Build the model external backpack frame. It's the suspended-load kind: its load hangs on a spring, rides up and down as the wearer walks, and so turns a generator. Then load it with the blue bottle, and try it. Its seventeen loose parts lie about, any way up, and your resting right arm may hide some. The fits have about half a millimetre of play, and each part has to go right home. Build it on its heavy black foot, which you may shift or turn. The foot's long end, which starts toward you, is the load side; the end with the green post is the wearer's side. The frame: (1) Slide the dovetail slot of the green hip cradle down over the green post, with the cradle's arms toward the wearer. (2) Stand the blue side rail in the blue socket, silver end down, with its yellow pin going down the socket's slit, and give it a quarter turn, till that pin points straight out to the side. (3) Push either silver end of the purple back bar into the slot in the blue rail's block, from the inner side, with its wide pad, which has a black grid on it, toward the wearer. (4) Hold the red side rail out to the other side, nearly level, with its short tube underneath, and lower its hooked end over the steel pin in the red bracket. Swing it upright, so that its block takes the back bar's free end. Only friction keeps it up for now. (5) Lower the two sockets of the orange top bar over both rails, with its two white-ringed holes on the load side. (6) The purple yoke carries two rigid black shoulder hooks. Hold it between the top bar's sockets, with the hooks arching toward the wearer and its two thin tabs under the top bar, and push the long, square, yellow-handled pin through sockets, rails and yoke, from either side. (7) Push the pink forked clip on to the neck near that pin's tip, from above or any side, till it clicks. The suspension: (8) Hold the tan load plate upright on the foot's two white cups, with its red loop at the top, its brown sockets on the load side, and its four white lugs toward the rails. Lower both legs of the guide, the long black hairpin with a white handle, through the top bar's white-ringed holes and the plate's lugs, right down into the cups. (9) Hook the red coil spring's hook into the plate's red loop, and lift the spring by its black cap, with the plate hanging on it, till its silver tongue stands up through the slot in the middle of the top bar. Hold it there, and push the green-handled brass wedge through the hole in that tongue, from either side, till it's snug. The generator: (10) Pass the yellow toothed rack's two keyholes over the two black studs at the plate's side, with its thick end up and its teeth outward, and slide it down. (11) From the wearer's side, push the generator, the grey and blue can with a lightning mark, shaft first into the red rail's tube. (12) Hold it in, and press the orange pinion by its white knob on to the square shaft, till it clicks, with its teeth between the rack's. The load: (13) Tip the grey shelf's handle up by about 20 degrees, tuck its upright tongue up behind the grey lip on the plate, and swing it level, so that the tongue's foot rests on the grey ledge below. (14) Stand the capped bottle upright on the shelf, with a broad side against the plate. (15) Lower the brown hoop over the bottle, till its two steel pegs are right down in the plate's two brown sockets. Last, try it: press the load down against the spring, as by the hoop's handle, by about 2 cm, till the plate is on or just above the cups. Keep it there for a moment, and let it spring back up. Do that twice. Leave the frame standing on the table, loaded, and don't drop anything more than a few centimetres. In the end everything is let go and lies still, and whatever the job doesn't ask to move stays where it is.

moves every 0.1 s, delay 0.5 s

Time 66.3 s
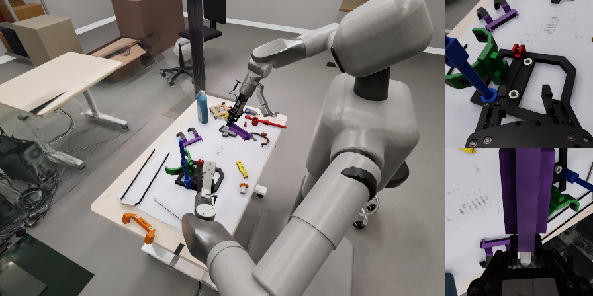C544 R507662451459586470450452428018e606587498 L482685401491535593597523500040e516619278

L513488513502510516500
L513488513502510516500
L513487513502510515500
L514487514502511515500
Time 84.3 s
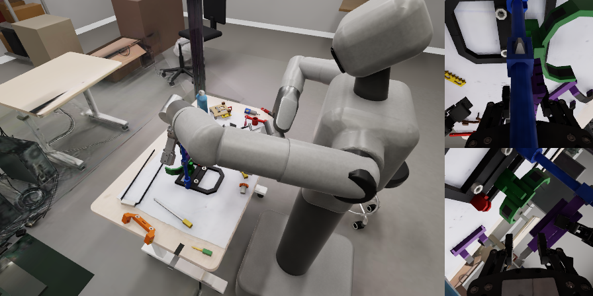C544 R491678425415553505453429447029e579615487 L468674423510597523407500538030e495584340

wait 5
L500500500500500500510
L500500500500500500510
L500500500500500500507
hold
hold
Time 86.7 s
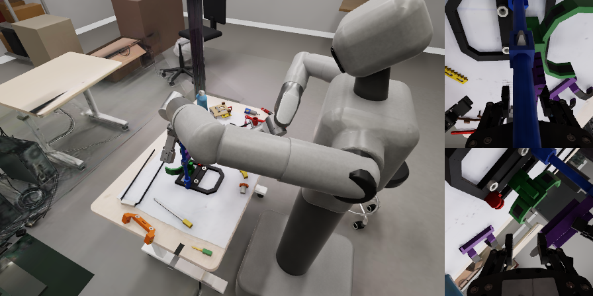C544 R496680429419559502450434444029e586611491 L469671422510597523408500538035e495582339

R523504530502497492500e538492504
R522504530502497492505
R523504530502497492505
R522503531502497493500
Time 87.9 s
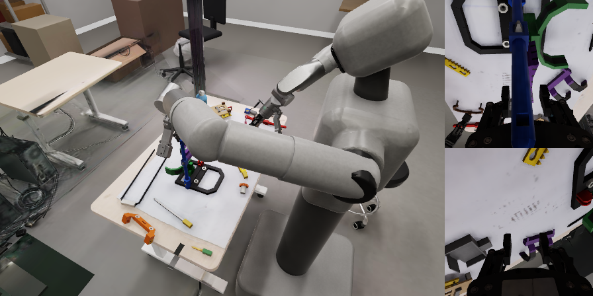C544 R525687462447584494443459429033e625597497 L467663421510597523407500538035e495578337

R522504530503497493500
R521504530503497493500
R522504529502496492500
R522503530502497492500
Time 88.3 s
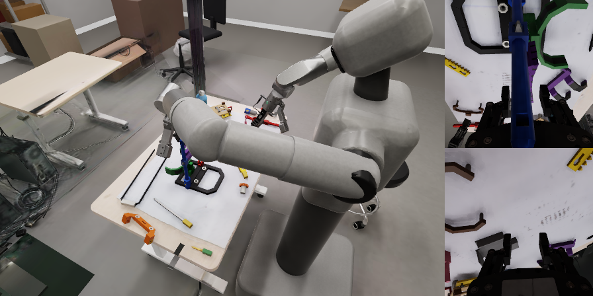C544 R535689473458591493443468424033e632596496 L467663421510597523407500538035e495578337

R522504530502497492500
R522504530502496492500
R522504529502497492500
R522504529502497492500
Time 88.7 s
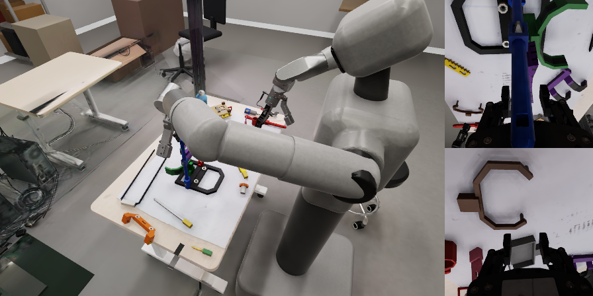C544 R544692484470595493445477420033e635595495 L467663421510597523407500538035e495578337

R523504529502496492500
R520504526502497493500
R512502516501498496500
R510502513501498496500
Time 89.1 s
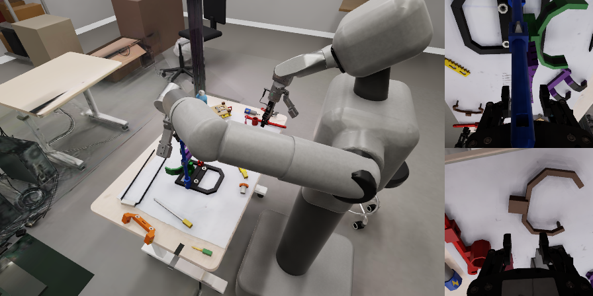C544 R554694495483598494448486416033e636595494 L467663421510597523407500538035e495578337

R511503513501498496500
R510503513501498496500
R509502510500499497500
R507501508500499498500
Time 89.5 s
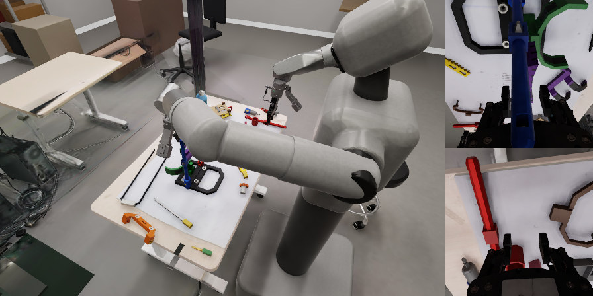C544 R563696506493600496451494413033e636595495 L467663421510597523407500538035e495578337

R506501506500499498500
R505501505500499498500
R505501505501499498500
R505502505
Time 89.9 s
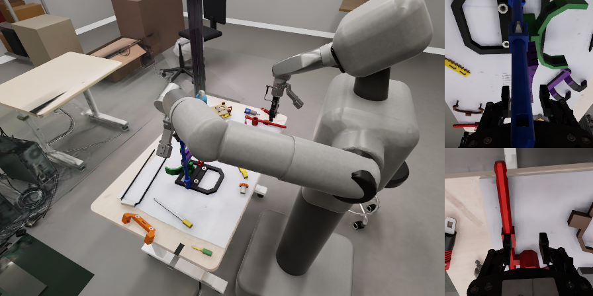C544 R567697511498600498454497411033e635595495 L467663421510597523407500538035e495578337

R505502505500499498500
R504501503
R501500502
hold
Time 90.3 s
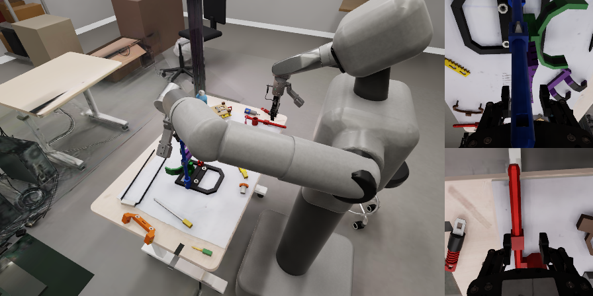C544 R569697513501600498455499411033e634595495 L467663421510597523407500538035e495578337

hold
hold
hold
R501511499
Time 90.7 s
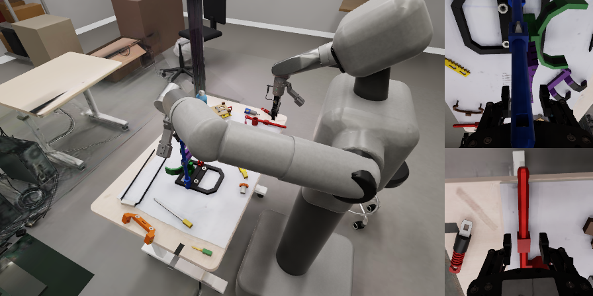C544 R570698515503600498456500410033e634595495 L467663421510597523407500538035e495578337

R501519499500500499500
R503521498
R502513499
R502510499
R501510500
R501510500
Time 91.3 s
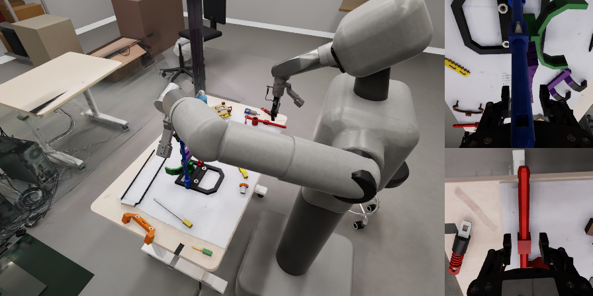C544 R570700515503600498456500410033e633595496 L467663421510597523407500538035e495578337

R501508500
R501507500
R501507500
R501507500
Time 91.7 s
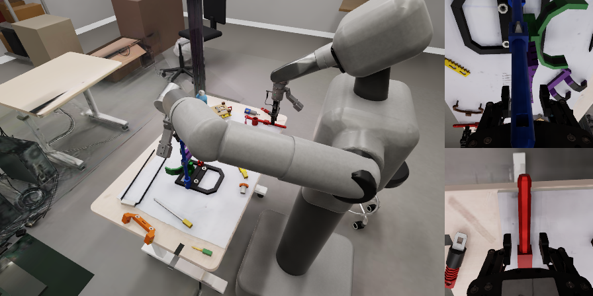C544 R570706515504600498456500410033e630596496 L467663421510597523407500538035e495578337

R500507500
R500504500
R501502500500500499467
R500500500500500500467
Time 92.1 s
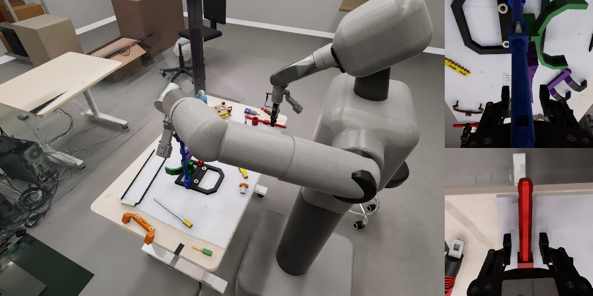C544 R571709515504600498456500410033e628597497 L467663421510597523407500538035e495578337

R500500500500500500478
R500500500500501500487
R500500500500501500487
R501500500501500500487
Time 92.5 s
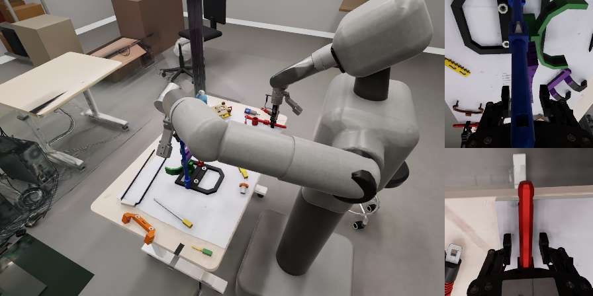C544 R571711515504600498456500410027e627597497 L467663421510597523407500538035e495578337

hold
hold
hold
hold
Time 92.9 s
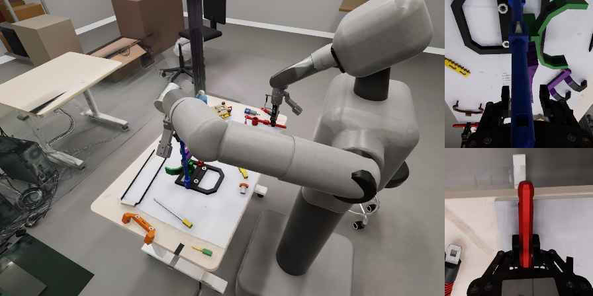C544 R571711514504600498456500410014e627597497 L467663421510597523407500538035e495578337

hold
hold
R499485500 L504487501505499493500
R499470499 L508474503509498487500
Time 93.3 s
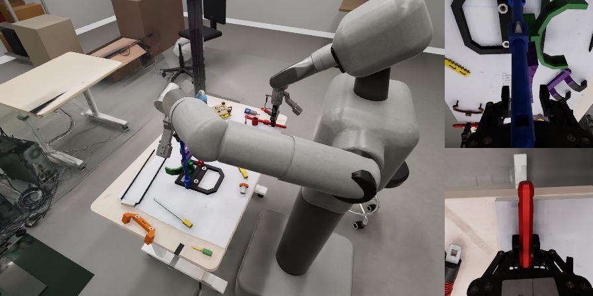C544 R571711515504600499456501410014e628597497 L467663421510597523407500538035e495578337

R485462489498501505490 L506468504511496486500
R475462478496501509490 L507468505511496485500
R468465470494500511490 L507469504511496485500
R465467466494500512490 L506470504511496485500
R470473470494500511490 L505476503510497487500
R475477475494500509490 L504482503508497490500
R478480477495500508490 L505485502506496490500e500500494
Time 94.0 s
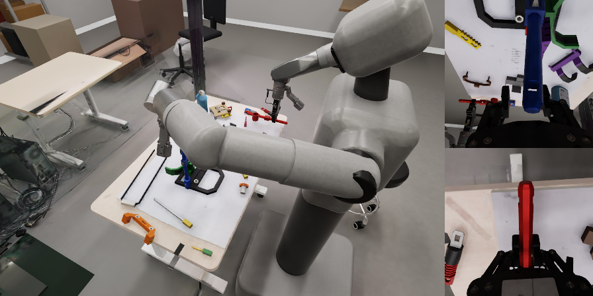C544 R569700511502600496455497411014e633596496 L471653422525590535407512536035e495578332

R485486486497500505490 L503491501504497494500e501497497
R486487485496500505490 L500493499503498495500
R482483480494500507490 L503489501505497492500
R478480475493500508490 L503487502506496490500
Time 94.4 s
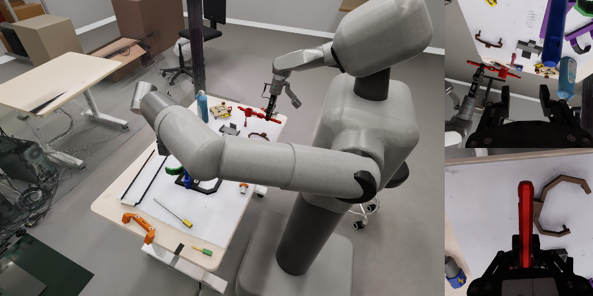C544 R557689498487598487456482412014e637595494 L474642423540577549409525534035e494580328

R486487485496500505490 L502493501504497494500
R486486485495500505490 L503493501504497494500
R482482478492501506490 L505489501505497491500
R478479475491501507490 L504489501506496490500
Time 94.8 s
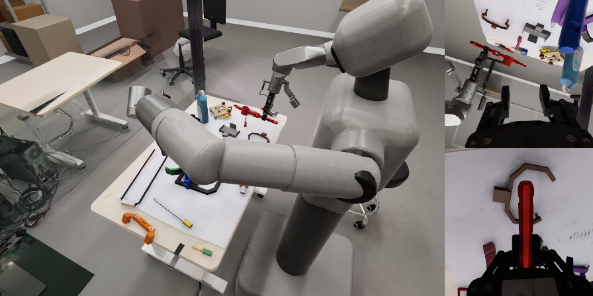C544 R550683490479596480457473414014e637594494 L475637424546569556411533532035e494580326

R486487484495500505490 L502493501504497493500
R486486484494500505490 L503494500503497493500
R482482478491500506490 L504490502505496491500
R479479475490500507490 L503490501505495490500
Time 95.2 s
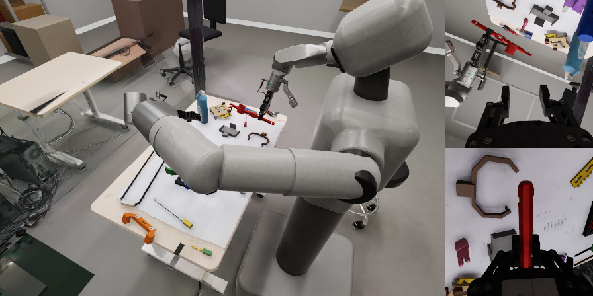C544 R544677482471592472459462417014e638594494 L476633424550559563414540531035e494582323

R480478475488501507490 L504491501505495489500
R480477475487501507490 L504490501506494488500
R484483482490501505490 L504493500505495490500
R484483483488502504490 L504494500505494489500
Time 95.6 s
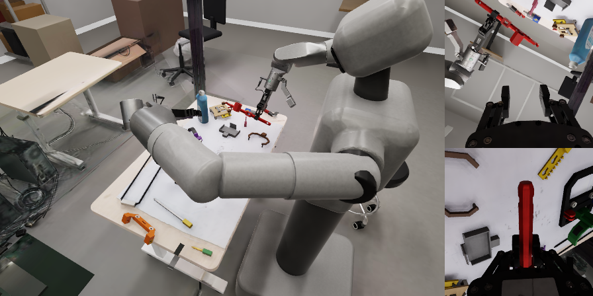C544 R538671474464585462461450423014e637594494 L477628425553549570417547530035e493585320

R481479480485502505490 L504491501506493486500
R487486486490501503490 L503496499503496490500
R488487488489502502490 L503496500503495490500
R484481486484503504490 L503490502505492487500
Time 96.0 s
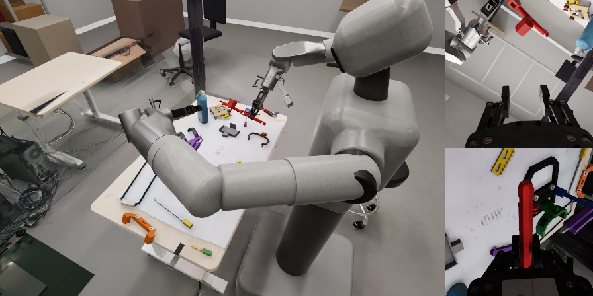C544 R530662464456574449465434433014e635594495 L478624425553534577423557527035e494589315

R482480485482503504490 L504493499506491485500
R484482487482503502490 L504494499505492484500
R485483490482503501490e489508503 L504496499505491484500
R486484492482503501490e490509502 L504496500504491485500
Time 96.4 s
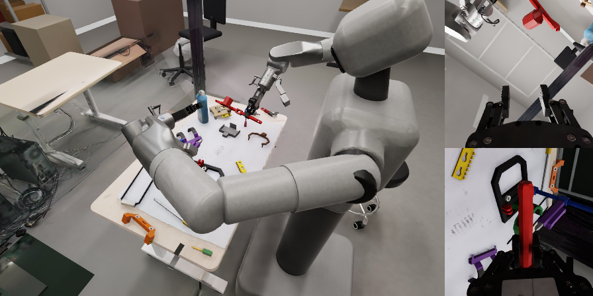C544 R524655457451562438467422447014e632594496 L478621426550521584430567525035e494593310

R486486494482504501490 L504497499504491484500
R487487494482504501490 L503496500504491484500
R488488496482503500490 L504498499503492484500
R488489498482503499490 L504498499503492484500
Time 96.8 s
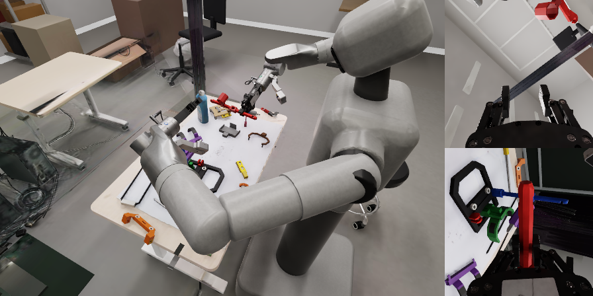C544 R518646451446542427469410471014e628595497 L479617426541503591443579523035e496598303

R488491500482504499490 L503499499503491484500
R489492501482504499490 L503501500502491484500
R490494502482504498490 L503501500502492484500
R490493503482504498490 L504501500502492484500
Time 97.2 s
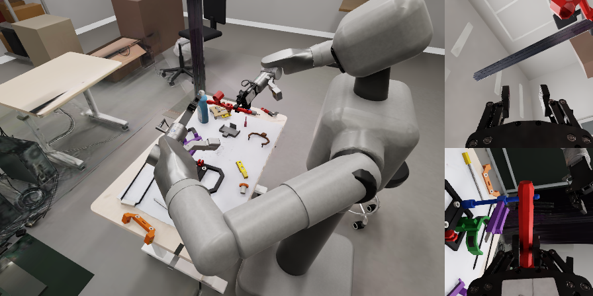C544 R512640449441521422469405498014e624597497 L479615426527490596459589521035e499602296

R490495503482504497490 L503501500502492484500
R490497504482504497490 L504501499501492484500
R491498505482504497490 L503502499501492483500
R491499506482504497490 L503502500501493483500e506510494
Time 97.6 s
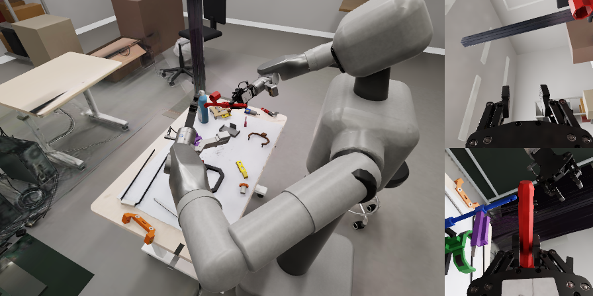C544 R508635449436501423469408525014e620600498 L478614426510481598478595520035e502604291

R491500507482503497490 L503504500501493483500e506511495
R491501507482503497490e493515498 L503503500501493483500
R492502506484504497490e496515497 L504504500500494484500
R494503505486503497490 L503503500500495487500
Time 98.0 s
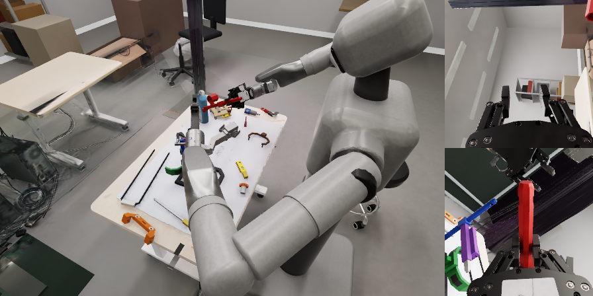C544 R504633451431484429468420550014e616603498 L478614426491479597498598521035e505606288

R495502504489502497490 L503502500500496490500
R496502503491502498490 L503502501500496491500
R497502503490502498490 L503502501501497491500
R496503503490502498490 L503502501501498491500
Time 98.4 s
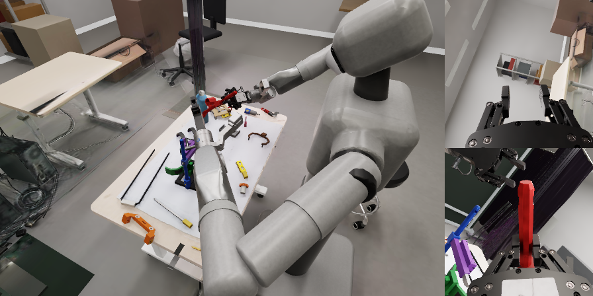C544 R500632454426470440468437570014e612607497 L477616426475482595520595523035e506609286

R496503502492501498490e500511497 L503501501500498491500
R498501501495501499490e502509498 L504500502500499495500
L504498502
L503499502
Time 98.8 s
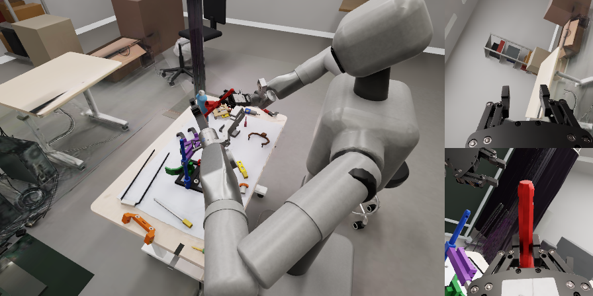C544 R498633457422464448469450581014e611610497 L477617425466486593532591525035e507610286

L503499501
L503499501
L502499501
L502499501
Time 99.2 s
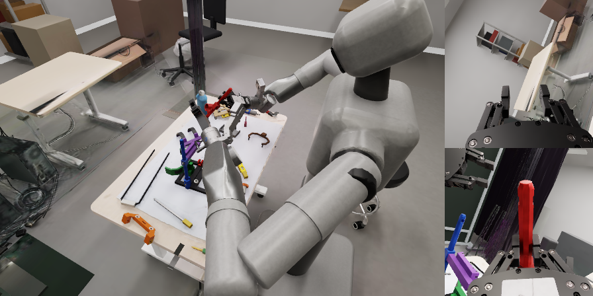C544 R497634458420462453469459586014e611612496 L477618425462490592540588527035e507611286

L502499501
L502499501
L502499501
L502500501
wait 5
R497503504493502498490 L500502500500497493500
R494505508485503497490 L499505500500495485500
R494510506483503495490 L501506500501494483500
R494513506483503495490 L500506500501494483500
R495513506483504495490e501518494 L501507500500495482500
R494515505483503494490e504520493 L500506500500495483500
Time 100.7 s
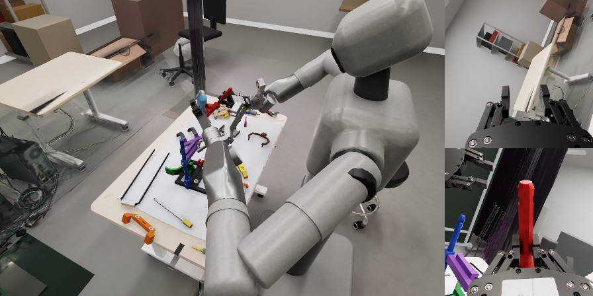C544 R497634458420461455470461587014e611613496 L477618425461490592542587527035e507611286

R495515507482504495490 L500506500501495483500
R495515506482504495490 L500507500501495483500
R495516504482503495490 L500508499501496483500
R496517503483503495490e506519492 L500509500501496482500
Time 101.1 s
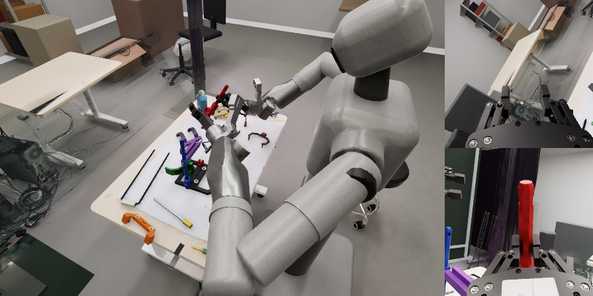C544 R494637463415456470474485595014e608616495 L477621425452501588560574532035e507613288

R496519502483503495490e509523490 L499509499501496482500e502514505
R497520505482504495490 L500508500501496482500e503514505
R497521503482504495490 L500511499502496482500
R496521501482504495490 L499510500502496483500
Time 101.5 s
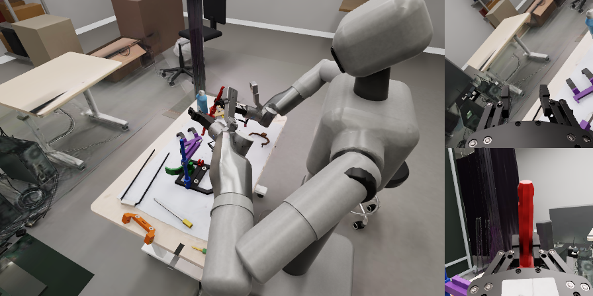C544 R492642467410457488480513597014e609622493 L477625425448513584574556537035e506616290

R496521500483503495490e508522487 L498512499502497482500
R496522500483503495490e511524485 L498512499503497482500
R498525503482505495490 L498513498503497482500
R498526500482505495490 L499513499503497482500
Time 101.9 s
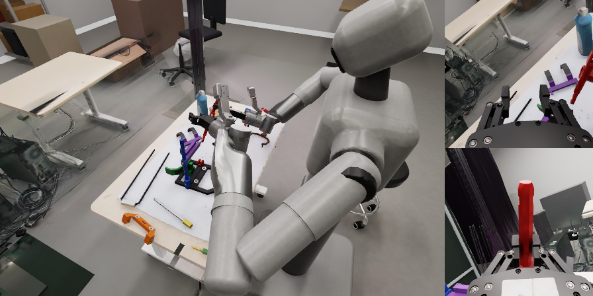C544 R490650469407463503488538592014e610629489 L477629425448526582584533543035e507620292

R497526497482504496490 L498513499503497482500
R497527495482504496490e506523481 L498514499504497482500
R497529496483504495490e507524478 L498514499505497482500e507512499
R499531499482505495490 L499516498505497482500e508513499
